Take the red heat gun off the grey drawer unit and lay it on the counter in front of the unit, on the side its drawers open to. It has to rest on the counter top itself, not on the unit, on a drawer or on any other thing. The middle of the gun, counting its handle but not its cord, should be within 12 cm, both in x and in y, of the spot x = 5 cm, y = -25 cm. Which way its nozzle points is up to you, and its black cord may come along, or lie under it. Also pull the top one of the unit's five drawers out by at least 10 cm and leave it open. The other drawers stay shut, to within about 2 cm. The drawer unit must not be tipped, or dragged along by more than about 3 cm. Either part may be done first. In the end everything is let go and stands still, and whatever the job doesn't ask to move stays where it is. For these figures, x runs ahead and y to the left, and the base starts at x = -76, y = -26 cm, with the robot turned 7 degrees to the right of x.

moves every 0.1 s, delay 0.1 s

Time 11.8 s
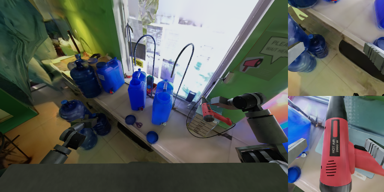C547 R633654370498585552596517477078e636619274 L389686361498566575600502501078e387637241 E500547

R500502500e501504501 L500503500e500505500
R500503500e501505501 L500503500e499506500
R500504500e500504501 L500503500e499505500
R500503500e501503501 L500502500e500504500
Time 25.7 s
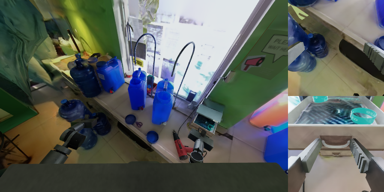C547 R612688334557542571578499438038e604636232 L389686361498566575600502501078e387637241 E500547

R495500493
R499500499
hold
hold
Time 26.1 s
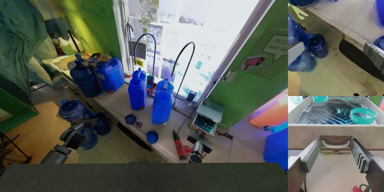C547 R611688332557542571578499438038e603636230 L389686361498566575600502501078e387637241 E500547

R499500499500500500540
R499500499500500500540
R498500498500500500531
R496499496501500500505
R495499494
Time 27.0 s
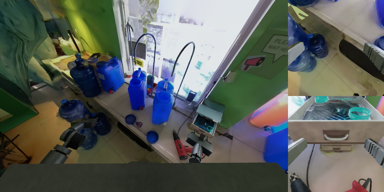C547 R607687327557541571578499438077e602635226 L389686361498566575600502501078e387637241 E500547

R490483486e503498490
R490479487
R491477488
R495488493
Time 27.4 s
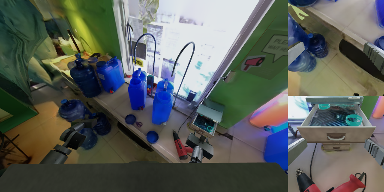C547 R602677322557541571578499438077e602635222 L389686361498566575600502501078e387637241 E500547

R499498498
hold
hold
hold
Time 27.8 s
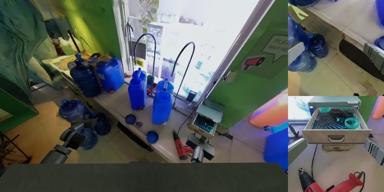C547 R602677321557541571578499438077e601634221 L389686361498566575600502501078e387637241 E500547

hold
hold
hold
hold
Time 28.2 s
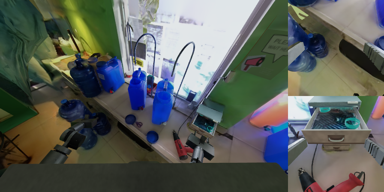C547 R602677321557541571578499438077e601634221 L389686361498566575600502501078e387637241 E500547

hold
hold
hold
hold
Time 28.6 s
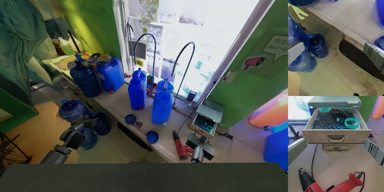C547 R602677321557541571578499438077e601634221 L389686361498566575600502501078e387637241 E500547

hold
hold
hold
hold
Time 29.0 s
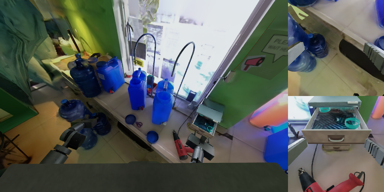C547 R602677321557541571578499438077e601634221 L389686361498566575600502501078e387637241 E500547

done
